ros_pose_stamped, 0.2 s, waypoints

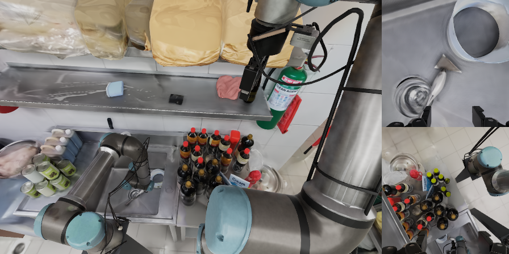R 302 -191 1380, 0 0 -100, -90 44 0, 70. L 469 374 185, -6 -1 -100, -23 -97 2, 58. Camera -95 -60 1669, 65 3 -76, 9 -100 3
right_pose: {position: {x: 0.3017, y: -0.1914, z: 1.3799}, orientation: {x: 0.531, y: -0.847, z: 0.000, w: 0.001}}
right_gripper: {position: 0.0705}
left_pose: {position: {x: 0.4692, y: 0.3742, z: 0.1846}, orientation: {x: 0.993, y: -0.117, z: -0.028, w: 0.009}}
left_gripper: {position: 0.0576}

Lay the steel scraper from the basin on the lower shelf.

right_pose: {position: {x: 0.3016, y: -0.1913, z: 1.3800}, orientation: {x: 0.531, y: -0.847, z: 0.000, w: 0.001}}
right_gripper: {position: 0.0700}
left_pose: {position: {x: 0.4697, y: 0.3975, z: 0.1179}, orientation: {x: 0.950, y: -0.312, z: -0.002, w: 0.000}}
left_gripper: {position: 0.0659}
